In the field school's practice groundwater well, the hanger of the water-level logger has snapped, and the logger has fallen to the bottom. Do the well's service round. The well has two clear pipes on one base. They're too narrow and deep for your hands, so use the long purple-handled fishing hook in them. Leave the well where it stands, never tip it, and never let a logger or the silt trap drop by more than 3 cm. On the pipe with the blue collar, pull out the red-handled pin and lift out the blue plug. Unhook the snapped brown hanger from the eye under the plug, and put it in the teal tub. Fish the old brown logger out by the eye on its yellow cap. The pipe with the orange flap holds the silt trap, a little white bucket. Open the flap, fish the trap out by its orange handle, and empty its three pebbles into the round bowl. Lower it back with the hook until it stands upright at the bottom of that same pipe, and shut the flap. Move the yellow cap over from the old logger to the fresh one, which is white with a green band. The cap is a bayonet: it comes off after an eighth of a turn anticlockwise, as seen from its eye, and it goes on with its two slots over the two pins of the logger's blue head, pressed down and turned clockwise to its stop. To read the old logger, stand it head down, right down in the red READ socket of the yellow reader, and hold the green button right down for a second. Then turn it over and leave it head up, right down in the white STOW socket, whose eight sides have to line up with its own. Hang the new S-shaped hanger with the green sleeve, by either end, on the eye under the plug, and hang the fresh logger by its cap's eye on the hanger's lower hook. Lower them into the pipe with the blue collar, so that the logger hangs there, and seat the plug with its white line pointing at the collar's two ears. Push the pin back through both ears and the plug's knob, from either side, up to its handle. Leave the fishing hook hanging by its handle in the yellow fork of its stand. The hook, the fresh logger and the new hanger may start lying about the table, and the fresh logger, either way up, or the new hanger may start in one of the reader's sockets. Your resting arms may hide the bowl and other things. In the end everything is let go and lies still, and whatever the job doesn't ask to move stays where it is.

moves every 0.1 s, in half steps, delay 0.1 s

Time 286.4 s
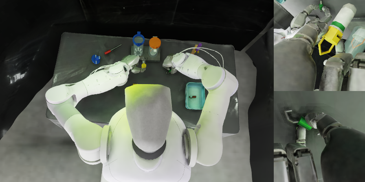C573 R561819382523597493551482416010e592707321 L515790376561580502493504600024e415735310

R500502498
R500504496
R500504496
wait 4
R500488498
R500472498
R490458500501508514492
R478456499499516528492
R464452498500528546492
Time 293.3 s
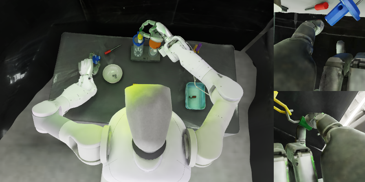C573 R510737406402516508491496401010e603726313 L441803394524568569444452567038e401737292

R490512545500490498492
R493512524498494498492
R498514510
R500514500 Le500510490
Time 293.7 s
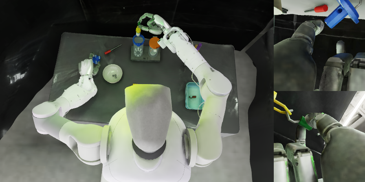C573 R508736414401515501498496400010e592726319 L441804394524568569444452567038e401738291

R502514500 Le500510490
R504514502
R504516500
R502510500
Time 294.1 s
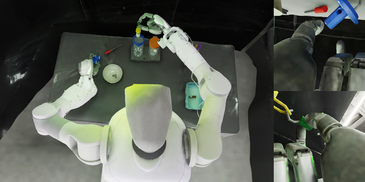C573 R508737414401516501498495400010e592726319 L441804393524569569444452567038e401739290

R502506500
hold
hold
hold
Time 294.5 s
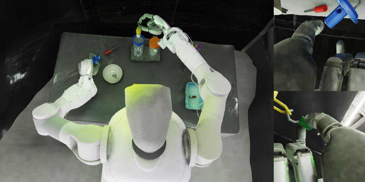C573 R508738414401516501498495400010e592727319 L441804393524568569443452567038e401739290

hold
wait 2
L502508508502502500500
L507518514
L511526522
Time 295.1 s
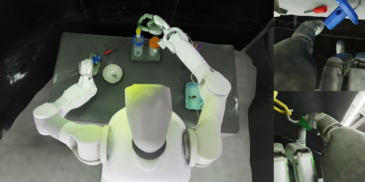C573 R508738414401516501498495400010e592727319 L441805395524568569444451567038e402740291

L513532527502502498500
L511524523e526540501
L509514516e518534493
L502512504498498500481
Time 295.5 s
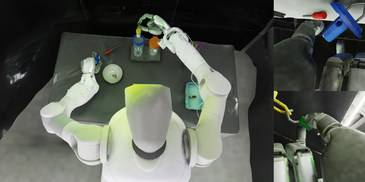C573 R508738414401516501498495400010e592727319 L443811400525567570444451567038e407746293

L502502500500500500481
L500500500500500500477
L500500500500500500483
L498500500500500500484e501514488
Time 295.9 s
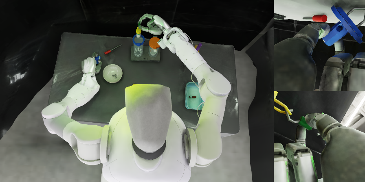C573 R508738414401516501498495400010e592727319 L443811400525567570445451567018e408748292

L498500500500500500485e501514488
L500504498500500500485
hold
hold
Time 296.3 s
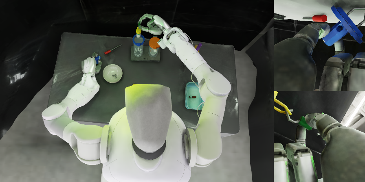C573 R508738414401516501498495400010e592727319 L443811400525567570445451567018e408749292

hold
hold
hold
hold
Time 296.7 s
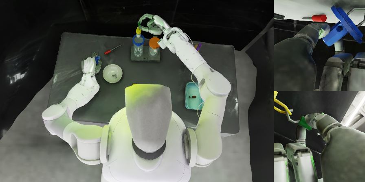C573 R508738414401516501498495400010e592727319 L443811400525567570445451567018e408749291

L500484500
L500470500
L502446506500502498490
L510428510498504496490
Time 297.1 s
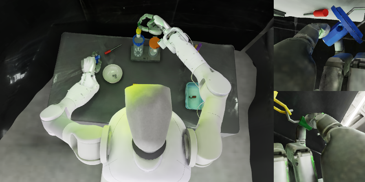C573 R508738414401516501498495400010e592727319 L444805400527567569445452568018e406746290

L523404517496508490490
L535390522493514486490e478466495
L545386526493518484490
L551394526491520482490
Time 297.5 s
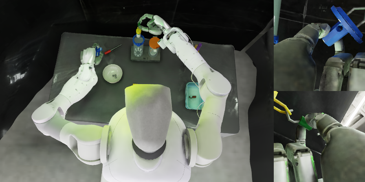C573 R508738414401516501498495400010e592727319 L452783404539568562448460576018e402740291

L565400527491524478490
L577408524491526476490
L583408524491526476490
L581408526493526476490
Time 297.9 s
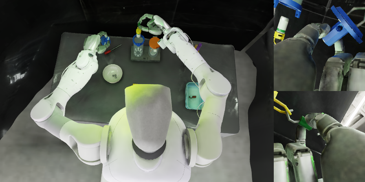C573 R508738414401516501498495400010e592727319 L467763410561564547458475587018e404736297

L571400525495524478490
L563394523495522482490
L557390523495520482490
L555388521495520482490
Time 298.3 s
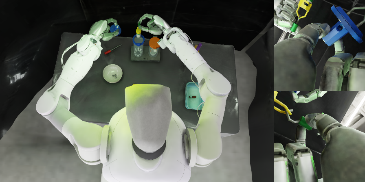C573 R508738414401516501498495400010e592727319 L481741415577555533471484594018e410733306

L559388519493520482490e536462550
L563390517491520482490e543458552
L578412508491526478490
L596438501489530473490
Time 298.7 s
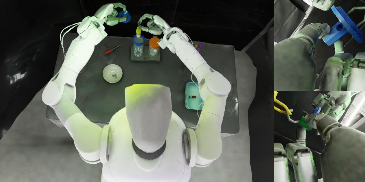C573 R508738414401516501498495400010e592727319 L495719419588545516485494599018e420728316

L590480494487526477490
L575510486489520480490
L550518490493514486490
L530514493496508492490
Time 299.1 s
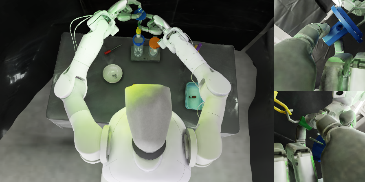C573 R508738414401516501498495400010e592727319 L509718417594533499500502600018e429728322

L512506497
hold
hold
hold
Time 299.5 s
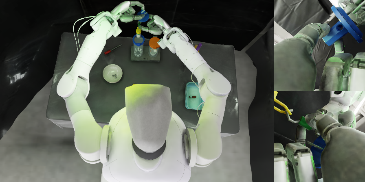C573 R508738414401516501498495400010e592727319 L512720417595531497502504600018e431729323

L494498492502506500490
L489498484502510498490
L481500485
L479500485
L482498491
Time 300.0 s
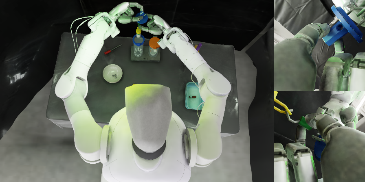C573 R508738414401516501498495400010e592727319 L509719413595530493507503600018e429730322

L486496493
L492490496
L496488500
L498492500
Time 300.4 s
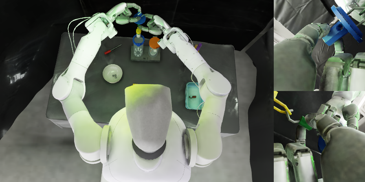C573 R508738414401516501498495400010e592727319 L507717412595530493507503600018e427730321

hold
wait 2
R500500500500500500514
R500500500500500500509
R500500502500500500517
